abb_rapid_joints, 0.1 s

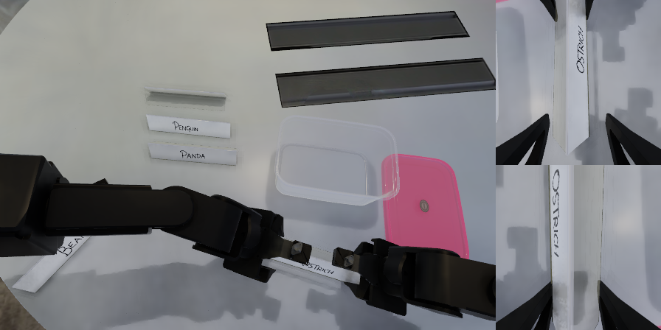R joints -86 67 110 -130 -71 7 55, 271 -204 39, 8 29 -95, 96 -29 -1, 43. L joints 88 -23 -106 109 75 -19 -39, 307 -54 68, -14 -55 -83, -95 30 -4, 59. Camera 271 2 562, 39 -2 -92, -1 -100 2
T_ROB_R: MoveAbsJ [-86.3,66.8,110.2,-130.3,-71.5,7.0,55.4], vmax, fine, tool0;
T_ROB_R: g_MoveTo 43.4;
T_ROB_L: MoveAbsJ [88.3,-23.2,-105.7,109.0,75.4,-19.3,-39.3], vmax, fine, tool0;
T_ROB_L: g_MoveTo 58.6;

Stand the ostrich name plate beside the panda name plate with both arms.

T_ROB_R: MoveAbsJ [-87.5,67.4,109.5,-130.9,-72.7,7.7,56.0], vmax, fine, tool0;
T_ROB_R: g_MoveTo 0.0;
T_ROB_L: MoveAbsJ [87.4,-23.5,-106.2,107.3,75.4,-20.1,-38.5], vmax, fine, tool0;
T_ROB_L: g_MoveTo 60.1;
